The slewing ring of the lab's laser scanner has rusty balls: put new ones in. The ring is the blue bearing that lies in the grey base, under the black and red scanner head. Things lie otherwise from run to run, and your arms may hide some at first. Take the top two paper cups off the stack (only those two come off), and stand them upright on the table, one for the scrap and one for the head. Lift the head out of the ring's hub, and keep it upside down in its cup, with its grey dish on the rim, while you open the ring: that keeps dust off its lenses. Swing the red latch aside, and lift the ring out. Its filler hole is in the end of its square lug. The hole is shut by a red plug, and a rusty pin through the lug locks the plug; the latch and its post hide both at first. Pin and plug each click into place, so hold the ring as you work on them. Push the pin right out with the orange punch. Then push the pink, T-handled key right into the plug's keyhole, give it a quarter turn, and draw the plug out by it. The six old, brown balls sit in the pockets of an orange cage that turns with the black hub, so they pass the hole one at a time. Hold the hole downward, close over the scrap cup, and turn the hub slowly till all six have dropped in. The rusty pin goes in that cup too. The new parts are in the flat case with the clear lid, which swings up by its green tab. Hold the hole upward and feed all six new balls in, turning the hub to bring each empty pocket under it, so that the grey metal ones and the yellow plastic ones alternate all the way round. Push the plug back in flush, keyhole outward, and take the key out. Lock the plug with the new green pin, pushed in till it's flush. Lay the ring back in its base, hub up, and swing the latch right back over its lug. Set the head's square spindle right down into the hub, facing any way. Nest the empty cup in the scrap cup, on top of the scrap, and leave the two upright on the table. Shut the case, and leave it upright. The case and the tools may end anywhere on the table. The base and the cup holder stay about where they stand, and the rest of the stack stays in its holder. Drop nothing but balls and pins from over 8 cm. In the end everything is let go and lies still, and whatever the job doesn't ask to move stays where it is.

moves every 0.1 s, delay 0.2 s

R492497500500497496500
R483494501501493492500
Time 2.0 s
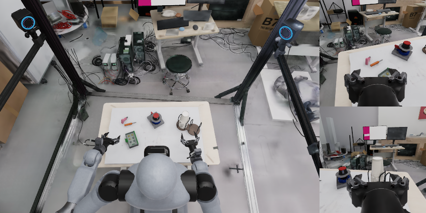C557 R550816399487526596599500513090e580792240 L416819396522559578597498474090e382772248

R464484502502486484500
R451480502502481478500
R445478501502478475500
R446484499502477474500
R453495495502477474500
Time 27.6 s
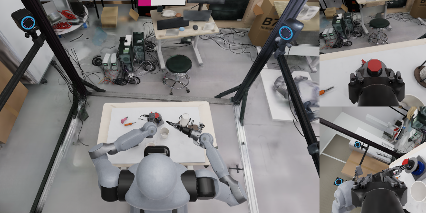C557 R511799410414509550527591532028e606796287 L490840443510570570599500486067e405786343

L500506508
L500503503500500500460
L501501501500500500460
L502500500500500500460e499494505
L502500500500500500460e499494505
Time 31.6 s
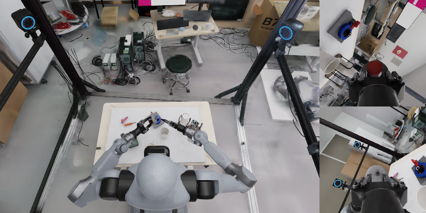C557 R502800415414509550527591532028e618782304 L484806419566510575463418544046e388794286

L500496500
L501496500
L501497500
L501497500
L501497500
L501497500
L501497500
L500497500
L500497500
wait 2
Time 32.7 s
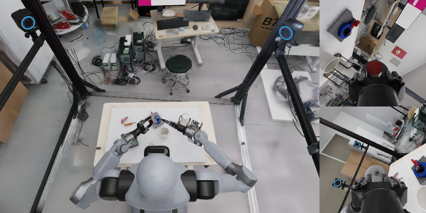C557 R502800414414509550527591532028e618782305 L484806419566510575462419544046e390796284

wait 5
R488502507499499499500
R476505515499497499500
R475503515
R482504514
R489503508
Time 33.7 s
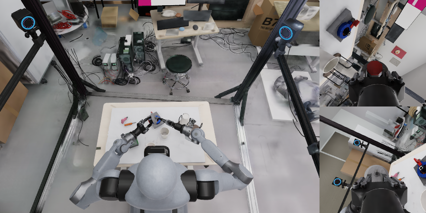C557 R495800418412510547527591532028e615785309 L484805419566509575462419544046e390796284

R493502505
R498503503500500499472e502496506
R499502501500500499472e504494505
R501501500500500500482
R500501500500500500491
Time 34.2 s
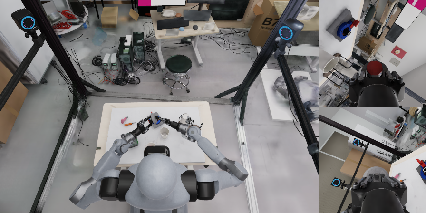C557 R491801420412510547528591532010e611787313 L484805419566509575462419544046e390796284

R500501500500500500491
R500501500500500500491
L500501500500500500521
L500501500500500500521
L500501500500500500519e508506495
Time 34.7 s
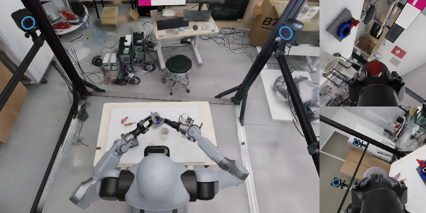C557 R491801420412510547527591532010e612786314 L484805419566509575462419544047e390796284

L500501500500500500506e508506495
hold
hold
L500502499
hold
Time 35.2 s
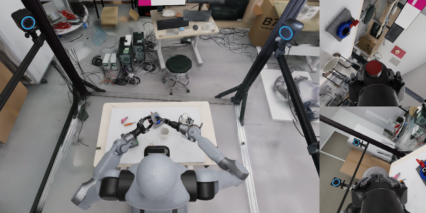C557 R491801420412510547527591532010e612786314 L484805419566509575462419543066e391797283

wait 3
R506500506 L495500495
R512501512 L491499491
R516506513502499493491 L485496484502501502500e499496477
R517510509504497487491 L481492480504501503500e499494471
R515513499507495479491 L483488489511501507500
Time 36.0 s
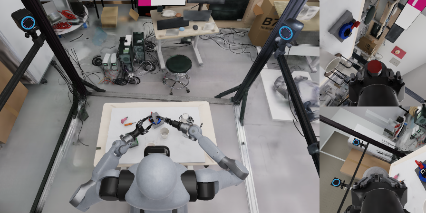C557 R494803423412512546530590533010e613784316 L481805415566509574463418543066e390795280

R512517491509493473491e519469511 L490484498518502511500
R507515485511491471491e518467512 L497481508524503515500
R506515484511491471491 L501481513527503518500
R505516484510492473491 L503479516529503519460e501505520
R506514484510492473491 L503479516529503519460
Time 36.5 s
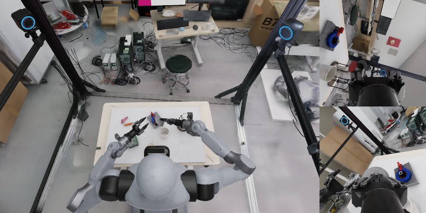C557 R501813420420544541560561552010e619773321 L477797415568500573486402513066e389794277

R506514485509492474491e507476516 L503479517529503518469
R505512486509492475491e505475519 L503479517529504518488
R506513487508492476491 L502482518528504519500
R504512486508492478491 L502484518528504519500
R502508490506494484491 L502488518528507519500
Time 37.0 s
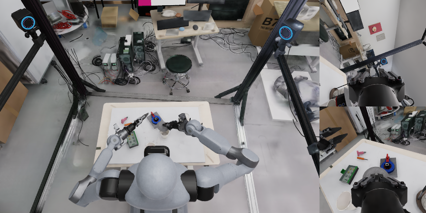C557 R506821414442570542571519568010e621763328 L479786423575489565520410461025e388794290

R501505492504496488491e501475519 L502494517526509520500
R501502497502498494491e501479513 L500500519525509520500
R499500498 L501504518524511521500
L501512518521513522500
L500514519520514523500
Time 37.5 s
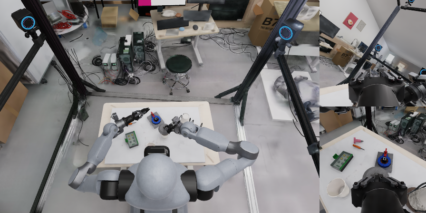C557 R506824411452576543569502573010e621755335 L480783429587491548536446424025e385789307

Re502482507 L500522519518515524500
R501499501e502477509 L499525519517516525500
R503499502 L500530518515518525500
R502500500 L501532518515519525500
L501533518515518526500
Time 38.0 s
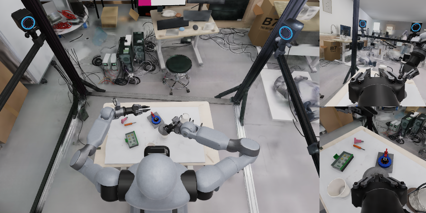C557 R506824411451576543568502573010e621750337 L481795436595521522525489404025e386778331

Re500483507 L501533517514518526500
Re500480508 L501532517514519526500
R503500501 L501533517514519526500
L501532516515519526500
L501533515515519526500
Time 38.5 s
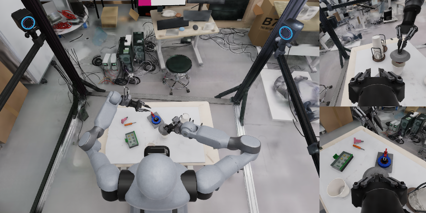C557 R506824411452576543569502573010e621744339 L481815444576565500484520403025e400764355

Re499486506 L501533515514520526500
Re498483508 L501533515514520526500e533475524
L501533515514519526500e531478520
L498534514515519528500
L500532512514519525500
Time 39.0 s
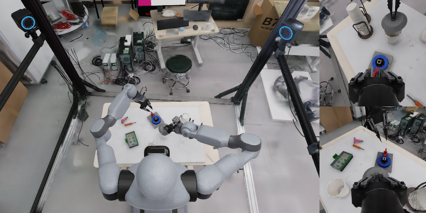C557 R507824411452576543569502573010e621740341 L481832452538593501441524423025e416754368

Re498489506 L502529511512518523500
Re497486507 L500521508508512516500
L501513504505507510500
L496505503503503505500
L499501501
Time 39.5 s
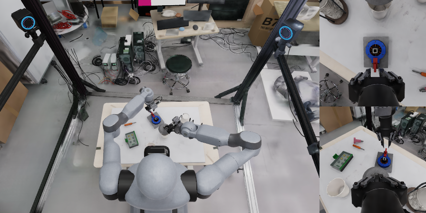C557 R507824411452576543569502573010e620737342 L481844457505599512418511444025e428751373

hold
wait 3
R500503501
R501506503
R502512504501500499491
R503517504
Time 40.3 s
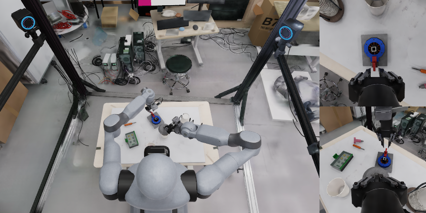C557 R506825411451576543568502573010e620737343 L481845457504599513417511445025e429751373

R502520501e496501506
R502521501e496501506
R502518500
R502516500
R502514500
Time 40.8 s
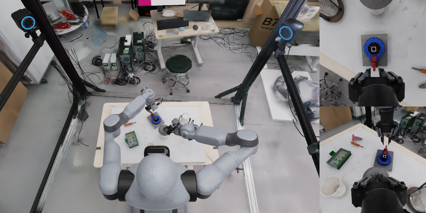C557 R506833412452576544568501573010e618738345 L481845457504599513417511445025e429751373

R502512500
R502509500
R501507500
R501504500
R501502500
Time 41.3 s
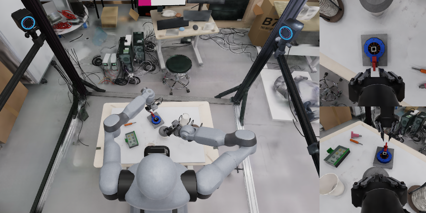C557 R507837412452576544569501573010e617740346 L481845457504599513417511445025e429751373

R501501500500501500519
R501501500500501500519
R500501499500500500516
R500501499500500500505
hold
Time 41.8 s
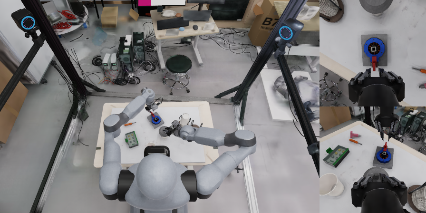C557 R507838412452576545569501572027e617740346 L481845457504599513417511445025e429751373

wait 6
L501512502500499500500
L501523503499498500500
L500524500
L499516501
L499507501500500500494
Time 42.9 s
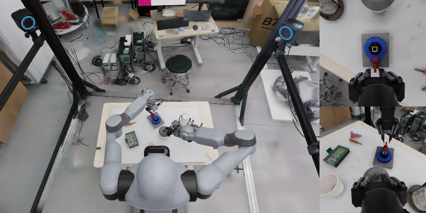C557 R507838412452576545569501572028e617740346 L482851458504599513418510444025e432753373

L500503500500500500494
L500502499500500500488
L500501499500500500489
L500501499500500500491
L500501500500500500493
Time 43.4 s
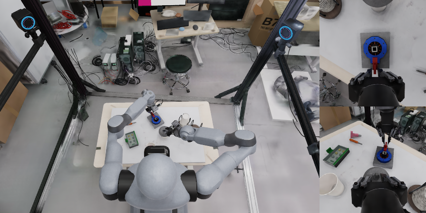C557 R507838412452576545569501572028e617740346 L482852459504599513418511444015e433754373

L500501500500500500495
L500501500500499500495
L500501500499495498495
L500501500498492497504
L500501499497483494500
